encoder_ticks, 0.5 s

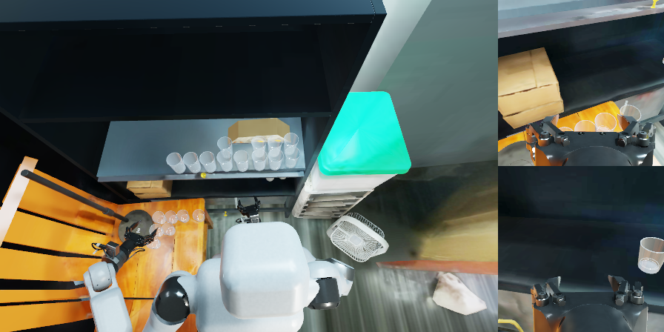R joints -57 64 -29 104 39 -13 51, 448 -9 103, 85 15 -50, 17 -98 0, 74. L joints 114 -60 -83 -114 -28 23 54, 297 440 250, 74 -33 -58, -39 -92 1, 88. Camera -3 -12 1447, 43 -1 -90, -6 -100 -1
1394,2773,1717,3229,2486,1904,2625,74,3342,1360,1107,746,1735,2305,2666,88

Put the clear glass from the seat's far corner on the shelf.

1457,2739,1604,3228,2439,1875,2425,75,3342,1360,1107,746,1735,2305,2666,88
